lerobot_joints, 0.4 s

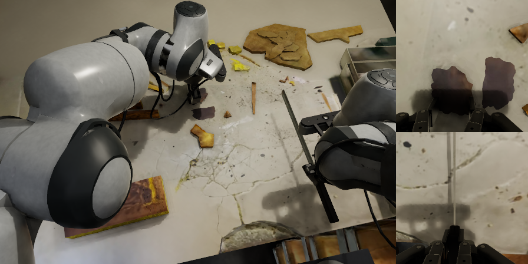R joints -2 -21 -3 -169 -3 135 -5, 265 -332 97, -20 0 -98, 4 -100 0, 17. L joints -19 53 -14 -77 15 128 51, 643 -56 19, 0 0 -100, -100 -4 0, 46. Camera 147 21 772, 43 -8 -90, -19 -98 0
{"right_j1.pos": -1.9, "right_j2.pos": -20.8, "right_j3.pos": -3.4, "right_j4.pos": -168.8, "right_j5.pos": -3.2, "right_j6.pos": 135.4, "right_j7.pos": -5.4, "right_grip.pos": 19, "left_j1.pos": -19.0, "left_j2.pos": 52.8, "left_j3.pos": -14.0, "left_j4.pos": -76.7, "left_j5.pos": 15.0, "left_j6.pos": 127.5, "left_j7.pos": 50.8, "left_grip.pos": 52}

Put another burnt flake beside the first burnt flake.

{"right_j1.pos": -1.9, "right_j2.pos": -20.8, "right_j3.pos": -3.4, "right_j4.pos": -168.8, "right_j5.pos": -3.2, "right_j6.pos": 135.4, "right_j7.pos": -5.4, "right_grip.pos": 0, "left_j1.pos": -19.0, "left_j2.pos": 52.8, "left_j3.pos": -14.0, "left_j4.pos": -76.7, "left_j5.pos": 15.0, "left_j6.pos": 127.5, "left_j7.pos": 50.8, "left_grip.pos": 74}
